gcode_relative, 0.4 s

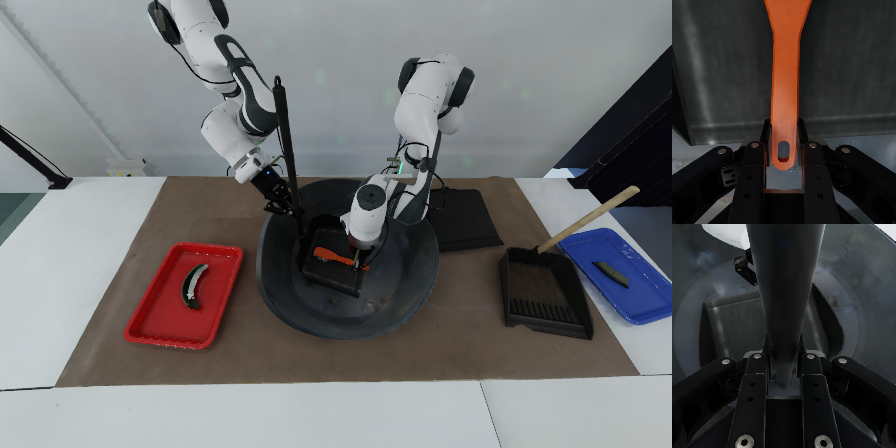R 509 -124 211, 40 65 -65, 86 -52 0, 21. L 597 70 36, 0 2 -100, -94 34 0, 24. Camera 977 -40 803, -58 4 -81, 3 100 3

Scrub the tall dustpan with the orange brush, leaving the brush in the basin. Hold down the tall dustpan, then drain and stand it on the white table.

T1 G91 G1 X0.0 Y0.0 Z0.0 A0.0 B0.0 C0.0 S0.0
T2 G91 G1 X0.0 Y0.0 Z-0.8 A-0.2 B-0.2 C19.7 S0.0
